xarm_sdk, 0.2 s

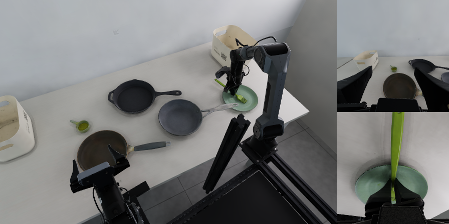R 296 -434 20, -16 -4 -99, 25 -97 0, 8. L 182 298 272, 100 -2 -6, -2 -99 -10, 99. Camera -170 255 873, 50 -31 -81, -52 -85 0
right.set_servo_cartesian([295.9, -434.1, 20.1, -179.9, 9.6, 14.3])
right.set_gripper_position(72)
left.set_servo_cartesian([182.3, 298.1, 272.3, -121.8, -83.4, -59.3])
left.set_gripper_position(850)

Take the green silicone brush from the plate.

right.set_servo_cartesian([296.6, -432.6, 45.2, -180.8, 8.1, 14.5])
right.set_gripper_position(0)
left.set_gripper_position(814)
